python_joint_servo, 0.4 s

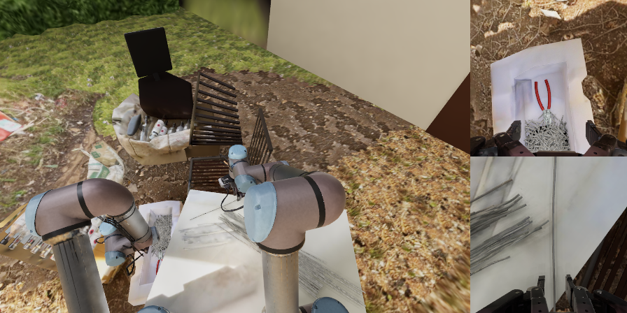R joints 100 -64 104 -130 -90 76, 551 -14 34, 0 0 -100, 91 42 0, 30. L joints 112 -35 120 -173 -97 27, 406 524 -245, 3 -13 -99, 7 99 -12, 88. Camera -106 20 974, 71 -2 -71, -4 -100 -1
right.servo_j([1.748, -1.121, 1.816, -2.263, -1.562, 1.328])
right.gripper.move(0.030)
left.servo_j([1.958, -0.615, 2.088, -3.023, -1.693, 0.471])
left.gripper.move(0.088)

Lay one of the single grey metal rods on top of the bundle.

right.servo_j([1.750, -1.101, 1.830, -2.297, -1.562, 1.338])
right.gripper.move(0.014)
left.servo_j([1.960, -0.615, 2.088, -3.021, -1.694, 0.472])
